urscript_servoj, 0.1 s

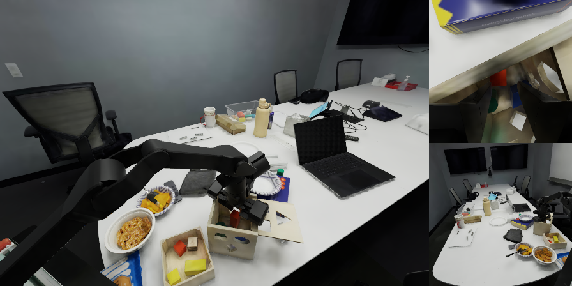R joints -34 148 121 -54 -4 -22, 440 -288 91, 17 -3 -99, -21 -98 0, 37. Camera 107 -373 567, 77 37 -52, 42 -91 -3
servoj([-0.6004, 2.5817, 2.1087, -0.9408, -0.0648, -0.3823])
rq_move(146)

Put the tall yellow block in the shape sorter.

servoj([-0.6014, 2.5506, 2.1482, -1.0151, -0.0639, -0.3813])
rq_move(143)
